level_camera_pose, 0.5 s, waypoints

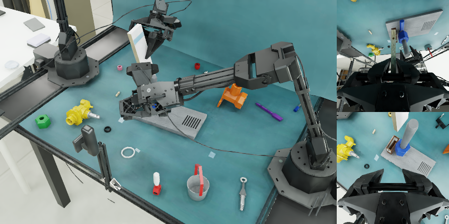R -74 702 748, -6 81 59, 99 -1 12, 64. L -79 592 914, -25 80 -54, 82 -12 -56, 16. Camera 796, 0 69 73, 100 0 0
R481676437494581559599499512064 L480648479475580446582488444016

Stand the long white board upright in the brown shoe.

R482675437493581559599500512065 L480644470470572437589498455000
